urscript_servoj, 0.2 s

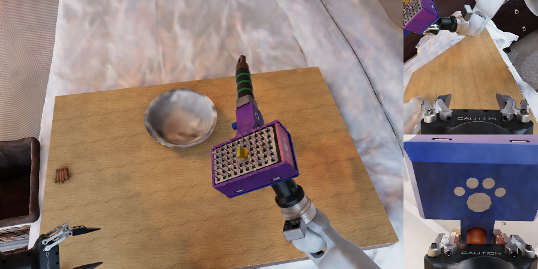R joints -59 47 -2 102 -27 39 40, 461 -112 392, 56 52 64, 6 -80 60, 42. L joints 118 -46 -79 -126 -24 -27 68, 248 216 267, 33 -83 -45, -83 -4 -55, 73. Camera 86 -6 977, 53 0 -85, 0 -100 0
servoj([-1.0379, 0.8152, -0.0385, 1.7741, -0.4765, 0.6870, 0.7027]) # right
rq_move(149) # right
servoj([2.0612, -0.7956, -1.3747, -2.2045, -0.4176, -0.4777, 1.1859]) # left
rq_move(70) # left

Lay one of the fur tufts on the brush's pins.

rq_move(183) # right
servoj([2.1137, -0.8555, -1.3933, -2.1672, -0.4347, -0.4660, 1.2029]) # left
